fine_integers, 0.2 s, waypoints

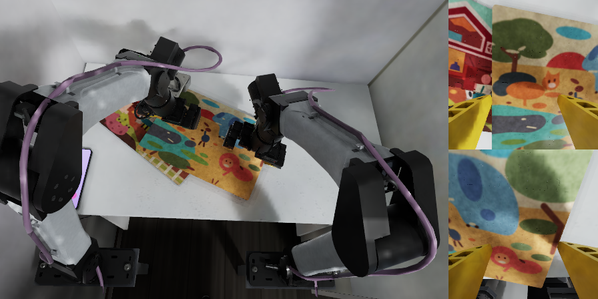R 274 -129 51, 6 13 -99, -28 -95 -15, 94. L 364 71 53, 19 -17 -97, -29 -95 11, 94. Camera -8 -7 695, 41 -8 -91, 2 -100 10
27364,-12918,5099,-29674,4362,-579,9440,36442,7109,5275,29484,-4185,3167,9440

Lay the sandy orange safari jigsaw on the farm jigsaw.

31566,-8675,6066,-28663,5780,-2679,9440,37059,7612,5388,28164,-6042,2729,9440
